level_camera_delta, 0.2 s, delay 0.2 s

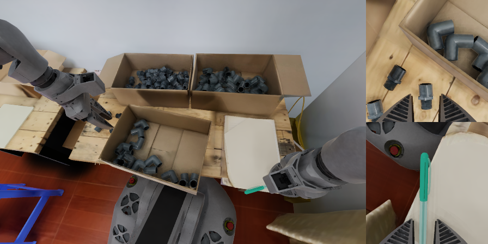R 245 550 77, 0 100 2, -26 -2 97, 27. L -320 494 291, 13 99 5, 34 0 -94, 34. Base. Camera 571, -7 87 49, 100 8 0

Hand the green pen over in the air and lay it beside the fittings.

R501502501500501500501 L500499500500500500502 B500500500
